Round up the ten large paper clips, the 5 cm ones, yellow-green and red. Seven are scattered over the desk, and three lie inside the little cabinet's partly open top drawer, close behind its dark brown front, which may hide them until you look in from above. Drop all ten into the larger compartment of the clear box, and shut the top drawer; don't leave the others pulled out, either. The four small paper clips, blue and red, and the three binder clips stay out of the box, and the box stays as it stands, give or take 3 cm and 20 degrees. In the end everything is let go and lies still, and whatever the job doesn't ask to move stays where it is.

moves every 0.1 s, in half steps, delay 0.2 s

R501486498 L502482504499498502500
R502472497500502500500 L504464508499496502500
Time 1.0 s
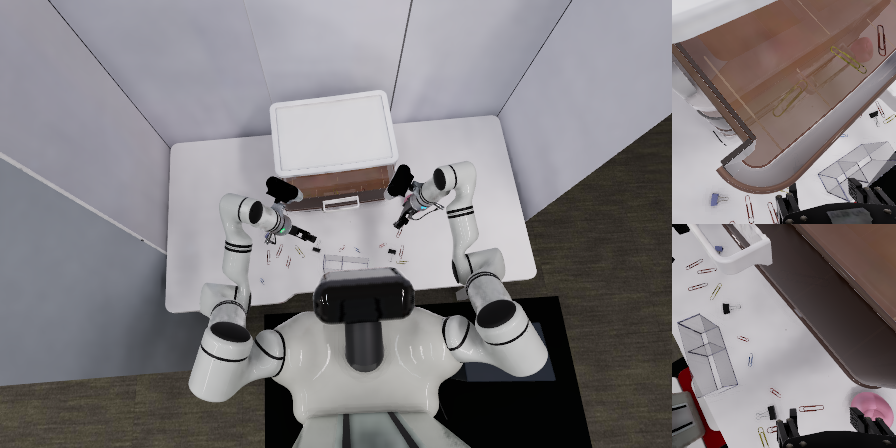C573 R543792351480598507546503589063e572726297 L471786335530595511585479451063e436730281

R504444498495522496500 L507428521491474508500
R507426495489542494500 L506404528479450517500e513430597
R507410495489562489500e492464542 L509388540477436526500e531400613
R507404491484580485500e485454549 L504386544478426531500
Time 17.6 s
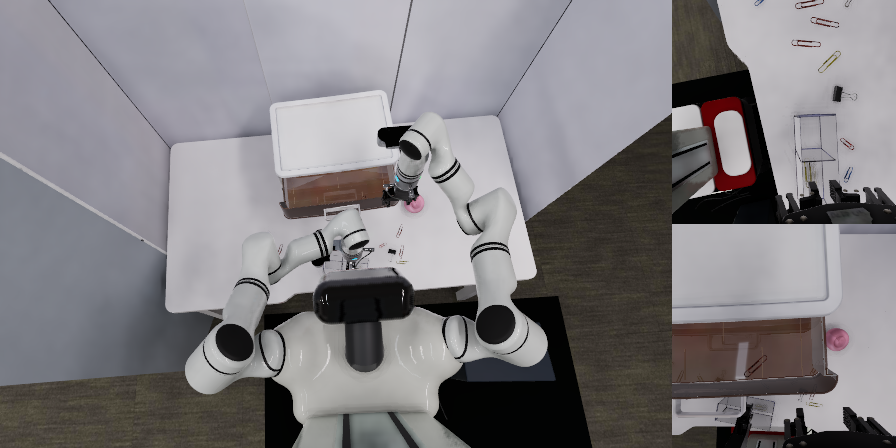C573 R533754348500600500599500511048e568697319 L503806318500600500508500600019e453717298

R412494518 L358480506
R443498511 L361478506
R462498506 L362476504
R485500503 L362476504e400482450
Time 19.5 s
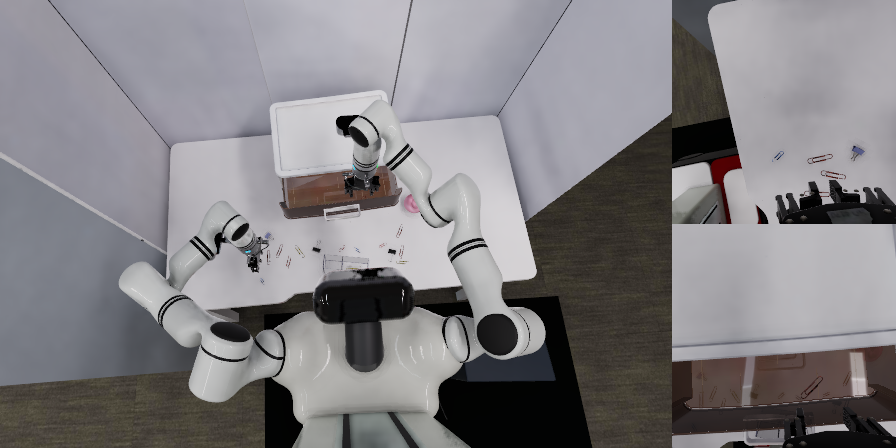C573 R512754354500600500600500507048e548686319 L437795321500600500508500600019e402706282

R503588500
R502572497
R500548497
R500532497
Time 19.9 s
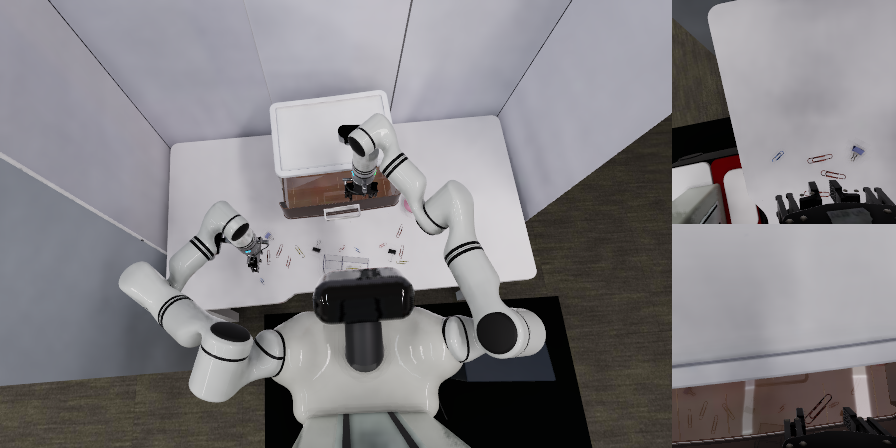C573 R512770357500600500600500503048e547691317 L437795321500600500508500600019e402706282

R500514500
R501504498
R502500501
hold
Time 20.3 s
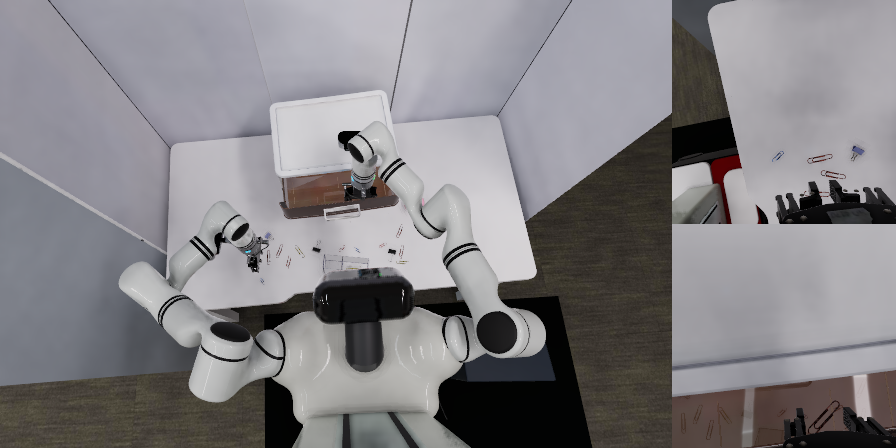C573 R512775356500600500600500503048e546694317 L437795321500600500508500600019e402706282

R502502501
R500502503
R502502501
hold
hold
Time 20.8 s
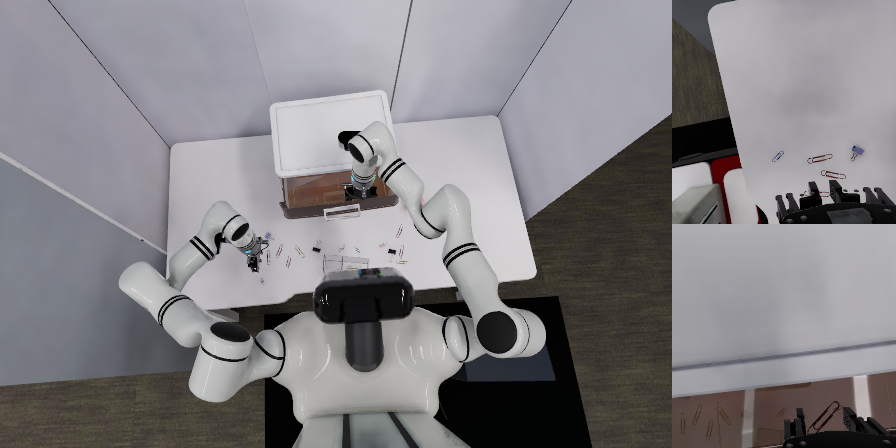C573 R512775356500600500600500503048e546694317 L437795321500600500508500600019e402706282

hold
R500504500500500500490
R500504500500500500490
R498506499500500500483
R500504497500500500488
R500504497500500500483
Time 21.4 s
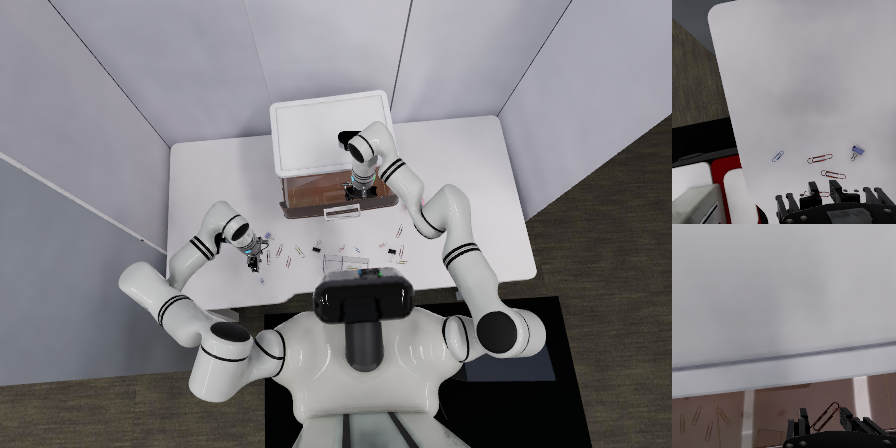C573 R512775357500600500600500503038e547694317 L437795321500600500508500600019e402706282

R501506498500500500488
R501508498500500500481
R502508497500500500486
R502506497498500499493
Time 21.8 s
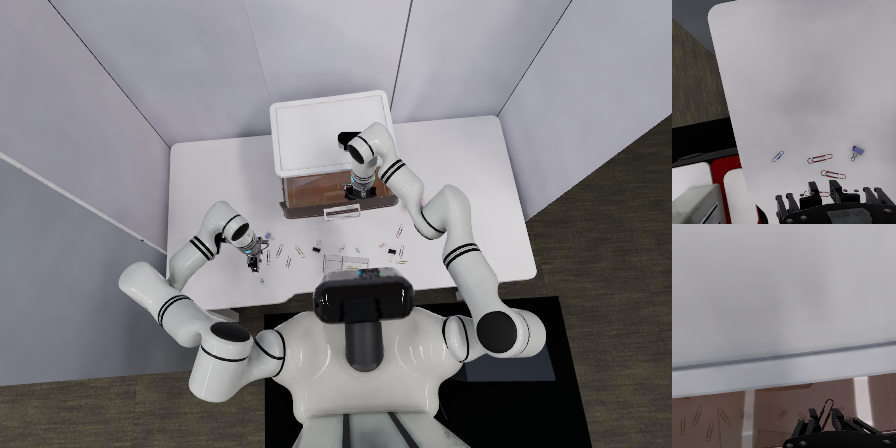C573 R511776357500600501600500503017e547694316 L437795321500600500508500600019e402706282

R503504500
R503504500
R502504497
R502504497
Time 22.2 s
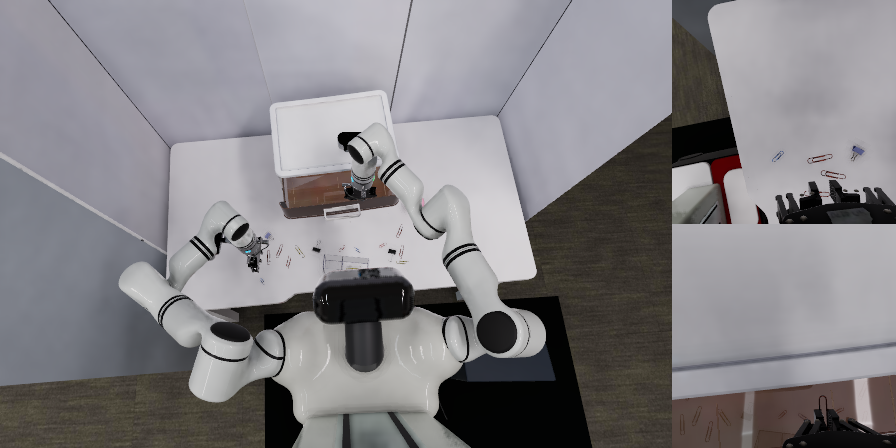C573 R511776357500600501600500504009e546694316 L437795321500600500508500600019e402706282

R502504497
R502504497
R502504497
R502484497
R502466497
R500424500
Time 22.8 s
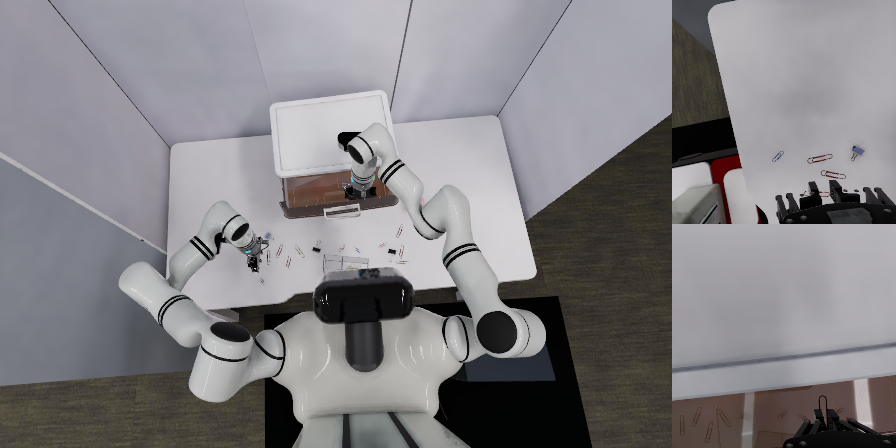C573 R512776356500600501600500504009e546693317 L437795321500600500508500600019e402706282

R498392503
R495398491
R496416476
R495458438502510501500
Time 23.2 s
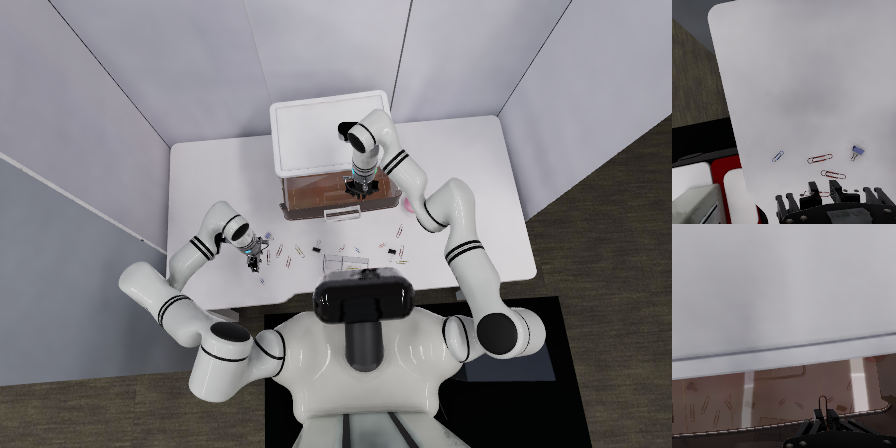C573 R512761355501600500600499503009e548689318 L437795321500600500508500600019e402706282

R495488412502520501500
R492534390497544500500
R489558387499570502500
R490584396499588502500e507598452
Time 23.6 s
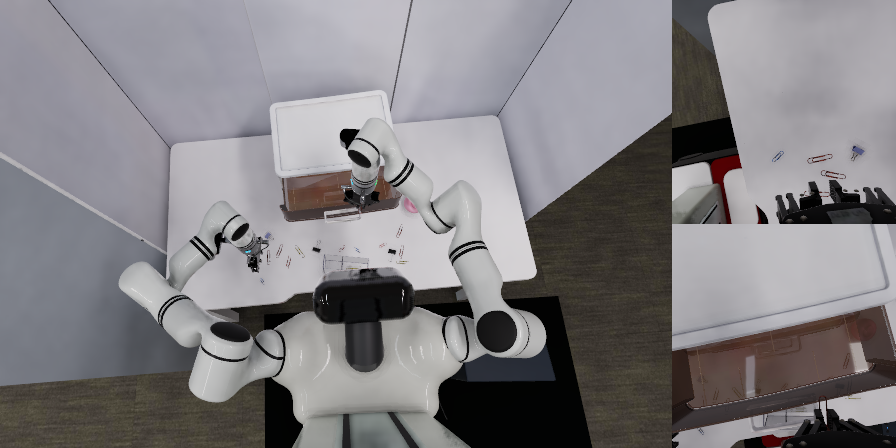C573 R511754342500600502599500488009e551695317 L437795321500600500508500600019e402706282

R492598410498598503500e509592443
R493608431498602503500
R492614445498604503500
R492620461498594503500
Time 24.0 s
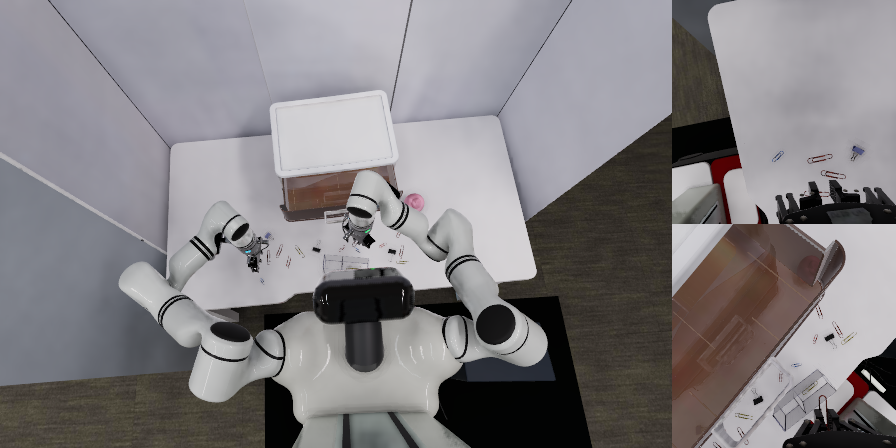C573 R510771324501600502568501427009e553713308 L437795321500600500508500600019e402706282

R494620472497586500500e526534470
R499606492497564500500e523514487
R502588504499542502500
R505562507500526500500
